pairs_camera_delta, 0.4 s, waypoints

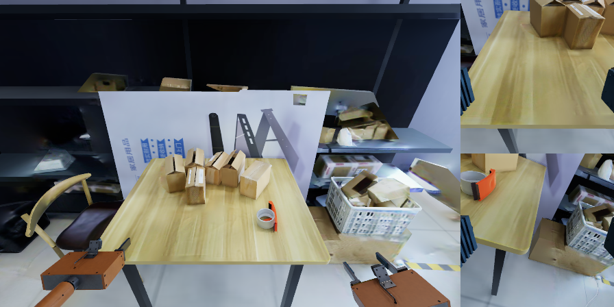R 387 319 577, -1 -20 98, 95 -32 -5, 88. L -382 291 645, 2 -15 99, 100 -3 -3, 88. Base. Head 0 30. Camera 775, 0 -87 -50

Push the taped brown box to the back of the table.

R: rotation rx=-0.2 ry=+0.1 rz=+0.3 | L: rotation rx=+0.2 ry=+0.0 rz=-0.3 | base forward=+11 left=-1 turn_left=+0.4
